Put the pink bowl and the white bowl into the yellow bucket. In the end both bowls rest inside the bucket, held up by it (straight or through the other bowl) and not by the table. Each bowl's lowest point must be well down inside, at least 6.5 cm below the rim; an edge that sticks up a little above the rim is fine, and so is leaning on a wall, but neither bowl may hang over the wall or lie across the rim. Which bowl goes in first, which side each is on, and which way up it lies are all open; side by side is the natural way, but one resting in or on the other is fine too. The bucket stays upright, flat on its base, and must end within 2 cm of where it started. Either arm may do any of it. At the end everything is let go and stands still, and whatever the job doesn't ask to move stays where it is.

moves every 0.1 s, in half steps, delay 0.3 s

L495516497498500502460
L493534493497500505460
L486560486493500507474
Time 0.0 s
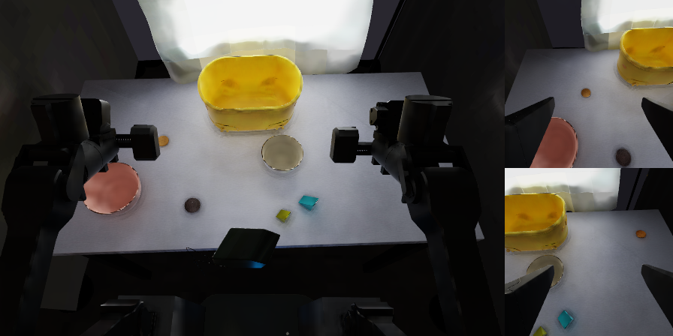C563 R562630335500563578600502499086 L436627337500562579600500500087

L481574482491502509495
L479600477488502514508
L476614473486502516500
L474614475486500514500
L475604477488500514500
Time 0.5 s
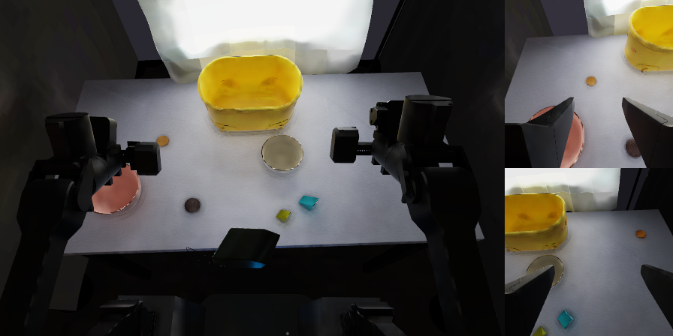C563 R562630335500563578600502499086 L433643333496567574600507499041

L479586481491500511500
L481572482493502509500
L486552488495500507500
L491538491495500505500
L495516497
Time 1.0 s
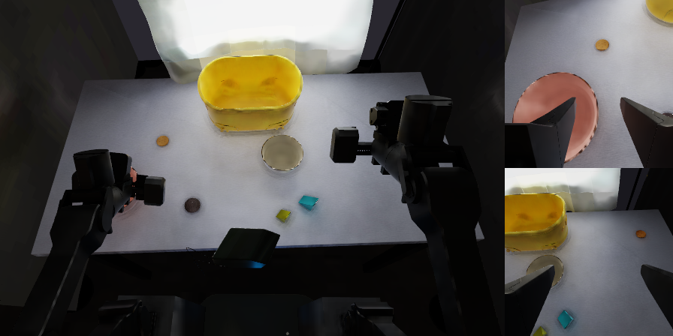C563 R562630335500563578600502499086 L427668327489573567598517497044

L498504500
hold
hold
hold
hold
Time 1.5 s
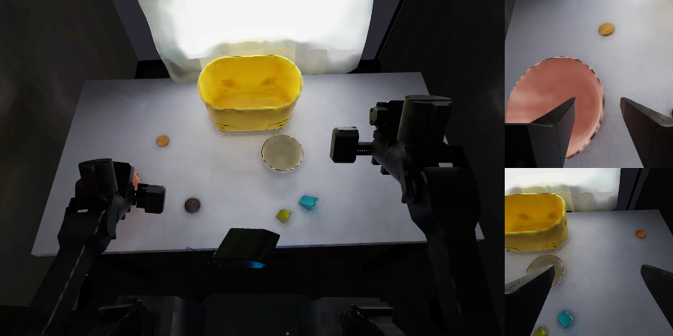C563 R562630335500563578600502499086 L426672326488575565598519496044

L499516508
L498534516
L497554521
L495562523
L496554515
L497538508
L498518502
L500506500
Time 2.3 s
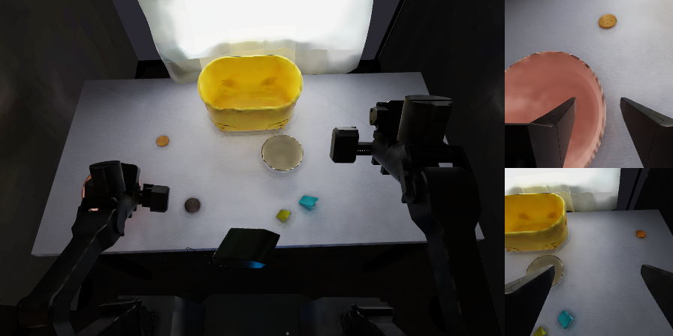C563 R562630335500563578600502499086 L425684331487574566598519497044

hold
hold
R500500500500500500460 L500500500500500500460
R500500500500500500460 L500500500500500500460
R502500500500500500472 L500500500500500500472
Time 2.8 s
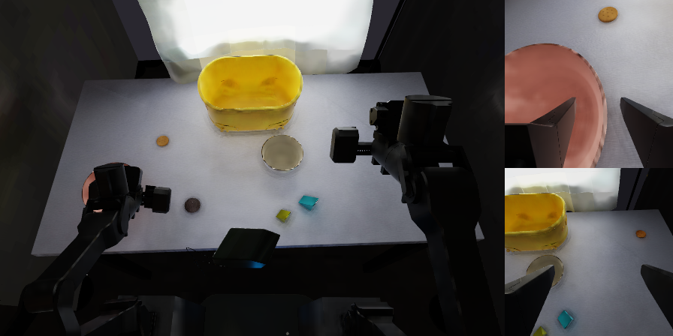C563 R562630335500563578600502499086 L425686331487575565598519497044

R500500500500500500494 L500500500500500500493
R500500500500500500510 L502500500500500500495
L500500500500500500495
L500500500500500500495
hold
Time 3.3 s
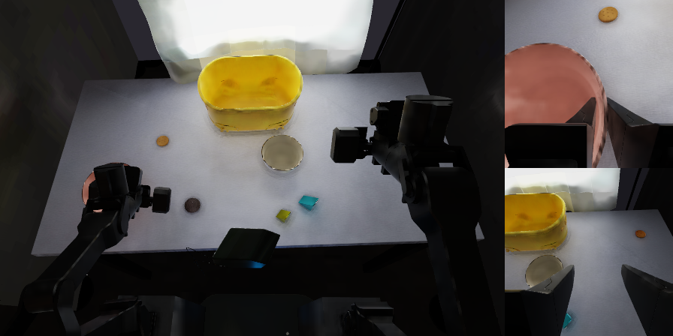C563 R562630335500563578600501499043 L425686331487575565598519497006

hold
L505484503502504502495
L511466509504508501495
L525440521508512501495
L536426527510516503495
L554414543514518500495
L570412553516520498495
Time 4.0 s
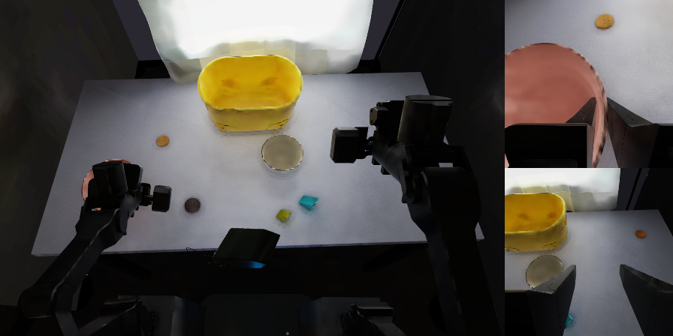C563 R562630335500563578600501499043 L427681333490573567598520493006

L584414563518520496495
L586422565516516496495
L590428568515514494495
L593432570515514492495
R493514507498500502500 L595438574515514492495
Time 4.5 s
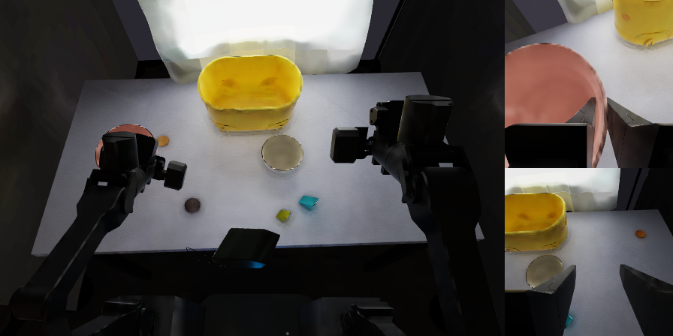C563 R562630335500563578600501499043 L445660346504564577596520479006

R486528512 L595442575515512490495
R475548522495498505500 L598448577515510490495
R470562528493496507500 L600454579512510488495
R461582538489496510500 L598464583512510488495
R452596543490496512500 L597472587510508486495
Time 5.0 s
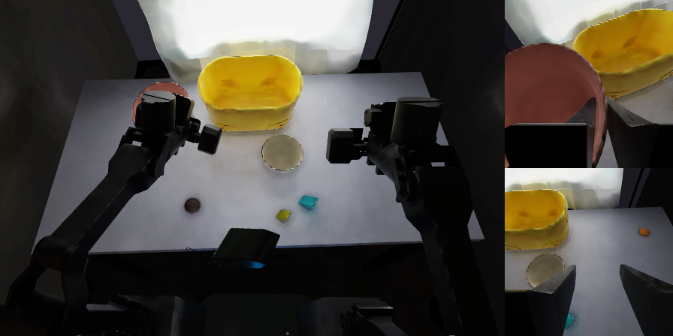C563 R559635337499564577600502499043 L469646365517553583594516470006

R448602548490496512500 L595494590506506485495
R448602548489496510500 L592506592503504481495
R452594543489496510500 L577532586499500480495
R455586541489496510500 L562544580495496477495
R462570534491496507500 L541552565488492475495
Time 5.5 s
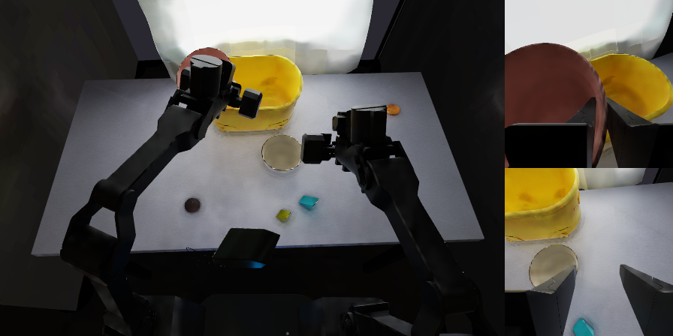C563 R548659348491571570599511502043 L494643387528545585593507465006

R470558528493496505500 L528550553486490476495
R477540521497498505500 L517540534489492481495
R482530517499498504500 L510532525492494487495
R491512507 L504514512495498495495
R498504502 L501500504
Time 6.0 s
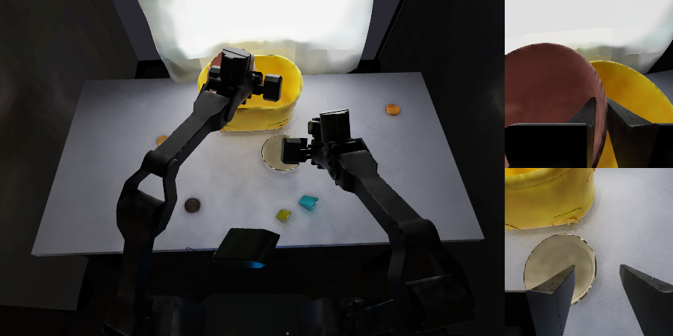C563 R539676355485575564599517504043 L504656402531546583595486472006

hold
hold
hold
R497518508 L499510506497496492495
R496534515 L498524512492494487495
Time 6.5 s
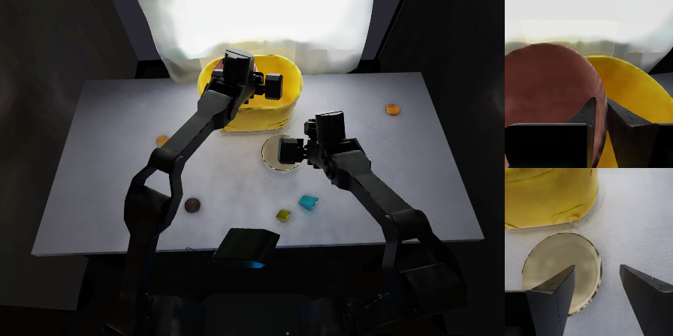C563 R538678356483575564598518504043 L504658403532547582595484473006

R493552521 L497540521489490479495
R491558521 L497550525484488474495
R492546517 L495550521484488474495
R496532513 L490544518485488478495
R499516506 L493532511488492486495
R500504502 L495520507490494489495
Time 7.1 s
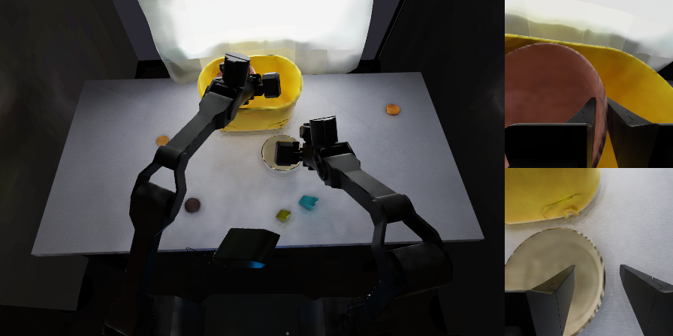C563 R536689360483575564598518505043 L504668407533550580592465484006

L498508502495498495495
hold
hold
hold
hold
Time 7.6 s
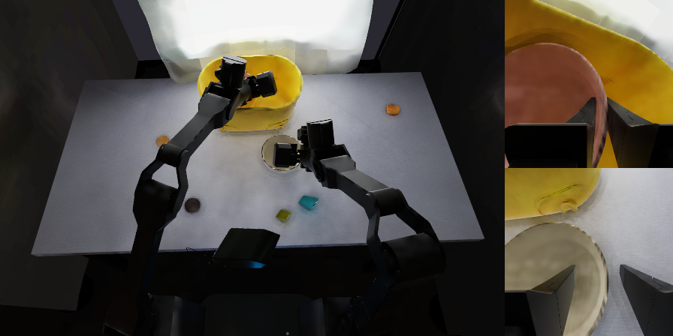C563 R536691360483575564598518505043 L502673409533553578590457491006

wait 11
R500500500500500500460 L498500500500498500519
R500500500500500500460 L500500500500500500519
R500500500500500500472 L502498500500500500517
R498500500500500500493
R500500500500500500495
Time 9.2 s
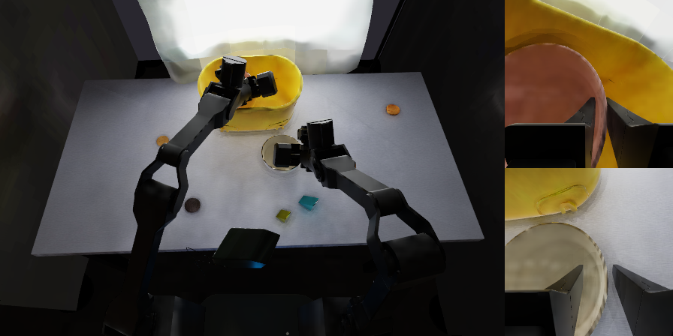C563 R536691360483575564598518505007 L502673409533552578590457491027

R500498500500500500495
R500500500500500500495
L500494500505502505500
L500488500508506511500
L500478500513508520500
L502470498515510524500
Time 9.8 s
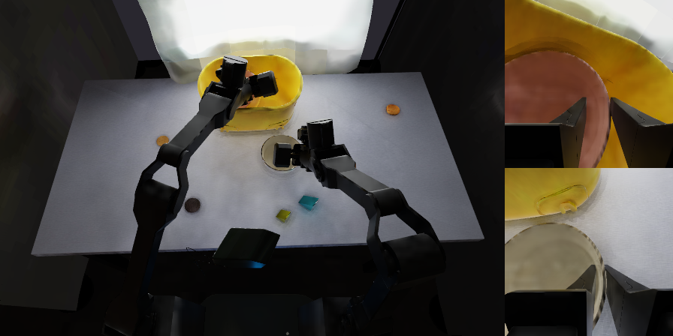C563 R536691360483575564598518505005 L503672409533552579590458490023

L495462491518512528500
L488456484518512530500
R500482502 L467456464514508530500
R500466500 L448456447512504529500
R498438502500498502495 L430456431507498521500
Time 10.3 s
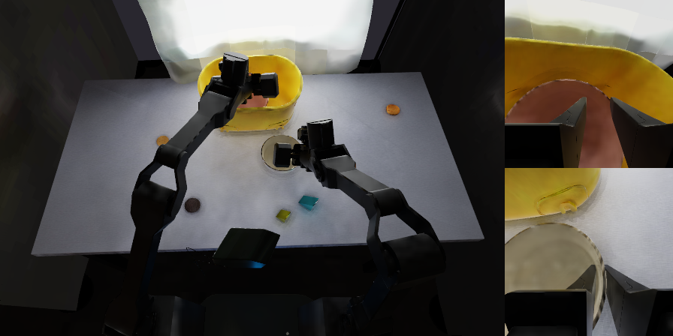C563 R536691360483575564598518505005 L502664408530548582595480477023

R498420502 L417458425500496516500
R497396508502498502495 L410462420495494511500
R496382513505498503495 L412466419495494509500
R488382532511498505495 L410470420493492507500
R483390549513500504495 L408470420493492505500
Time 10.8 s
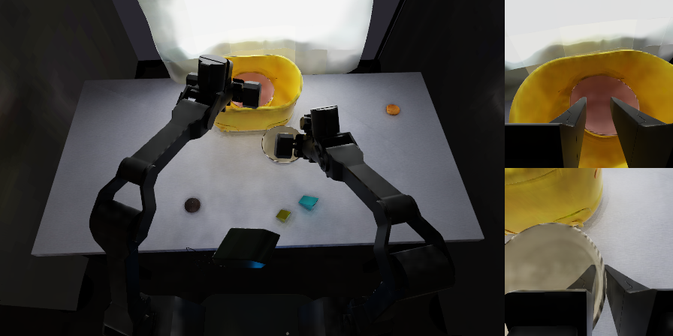C563 R536675361482575564598519505005 L484652391521549584597497477023

R475416580517502504495 L415474425492492503500
R466438602519504503495 L420476432494494501500
R462468616522502501495 L436482444494496501500
R456486619524498497495 L447482453496496503500
R459510611523494491495 L463488467496496503500
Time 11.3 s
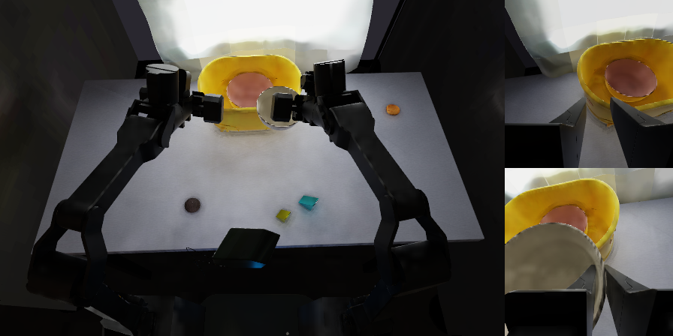C563 R530652378480566572597521507005 L462644372514555583599500484023

R460524601522490485495 L474492475
R466532577520490481495 L486498488
R470532561518490481495 L495498495
R478526542514492484495
R484520531510492486495
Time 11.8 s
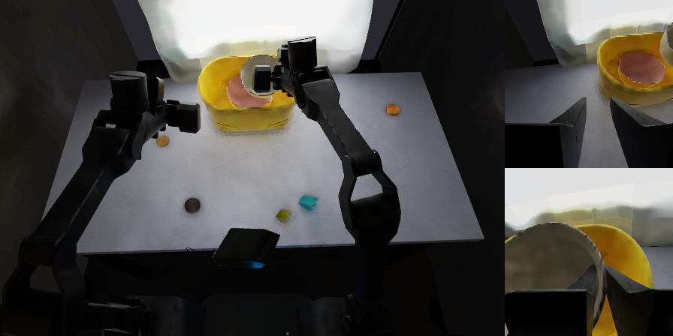C563 R521656404480553582598511516005 L452641364511557582599500487023

R494510515505496491495
R499502504
hold
hold
hold
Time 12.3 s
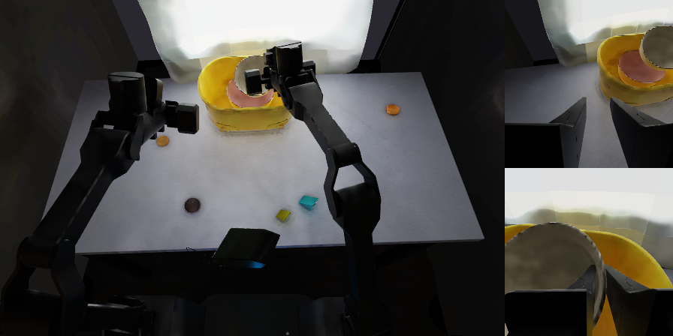C563 R517661410481549585598500522005 L452641364511557582599500486023

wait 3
R497510506503496492495
R492520513504492483495
R487532522507488475495
R483538525510486470495
R483540523510486468495
R483540521507484467495
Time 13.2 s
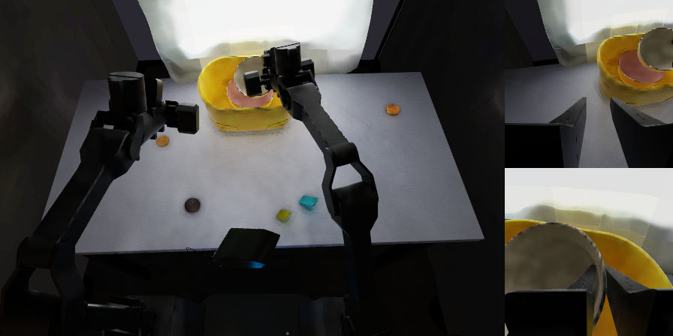C563 R516664413481549585596491527005 L452641364511557582599500486023

R484536514506484469495
R485534510506486471495
R489526508503488479495
R495520507502492484495
R496510503501496492495
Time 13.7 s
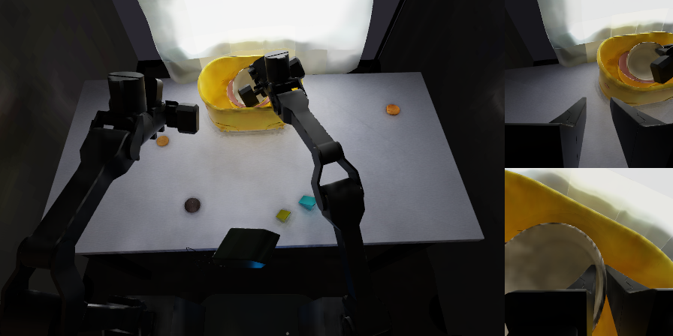C563 R513673417482548586585464538005 L452641364511557582599500486023

hold
hold
hold
hold
R500500500500500500519
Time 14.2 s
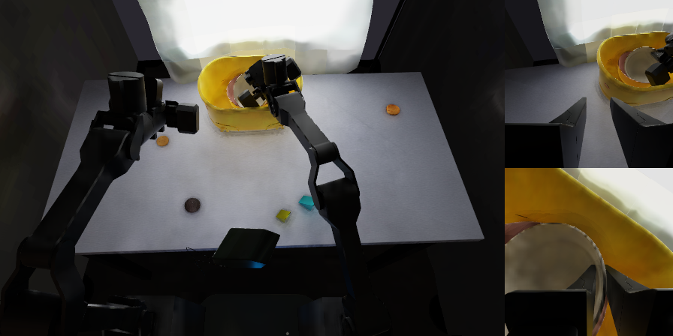C563 R512676418482549585581458541005 L452641364511557582599500486023

R500500500500500500519
R500500500500500500517
hold
hold
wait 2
R506486501503502506500
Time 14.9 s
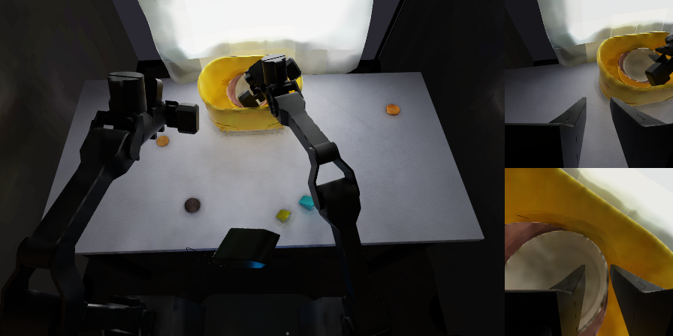C563 R512675418482549585581458541024 L452641364511557582599500486023

R512472500504506514500
R518452498503510522500
R522438495502512526500
R521426479497510523500
R517426461492506517500
R512430444491500507500
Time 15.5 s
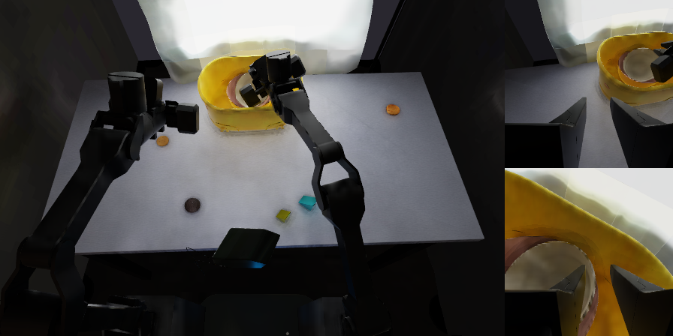C563 R515667418482545588588468535024 L452641364511557582599500486023

R505436437488494502500
R500452439490494499500
R499462448490494501500
R499474462494496503500
R498482470494498503500
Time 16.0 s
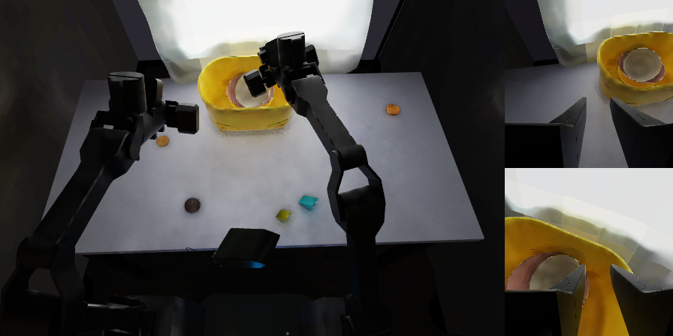C563 R517649405479550584590478536024 L452641364511557582599500486023

R500492486
R499498496
hold
hold
hold
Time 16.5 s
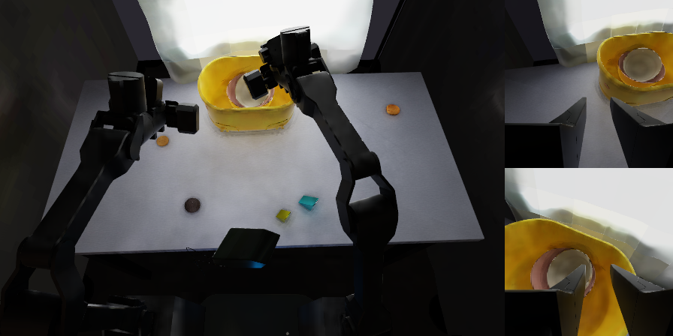C563 R517645399477552582590480538024 L452641364511557582599500486023

hold
hold
hold
hold
hold
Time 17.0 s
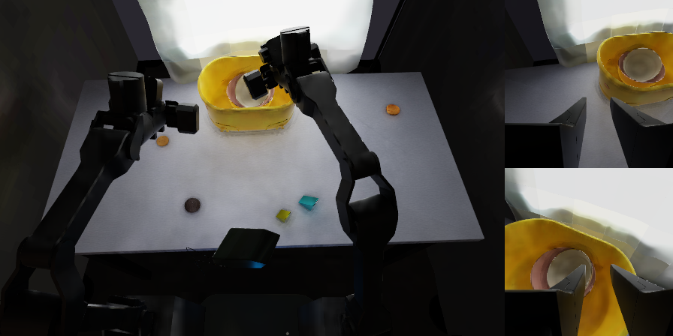C563 R517645399477552582590480538024 L452641364511557582599500486023

hold
hold
hold
hold
hold
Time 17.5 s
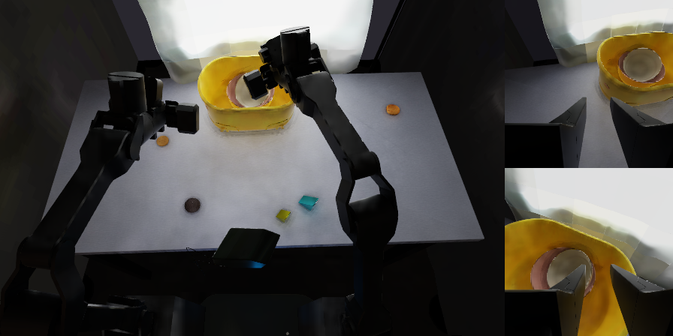C563 R517645399477552582590480538024 L452640364511557582599500486023

hold
hold
hold
hold
hold
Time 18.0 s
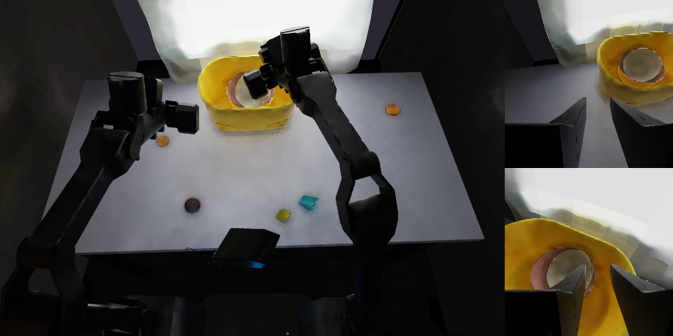C563 R517645399477552582590480538024 L452640364511557582599500486023

done
